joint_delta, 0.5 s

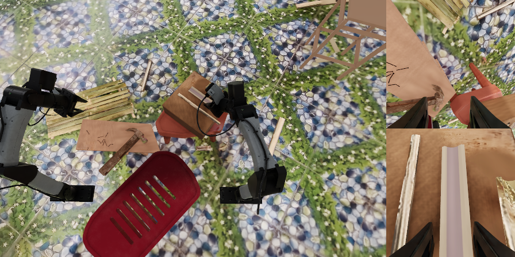R joints 12 97 85 -39 -28 -29, 416 -252 375, 43 59 -69, 79 -61 -2, 42. L joints -12 106 117 -83 13 -76, 375 303 413, 24 -29 -93, 83 -43 35, 44. Camera 57 -181 1199, 27 0 -96, 1 -100 0

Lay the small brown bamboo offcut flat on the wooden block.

R422425536374447432501 L500500500500500500501
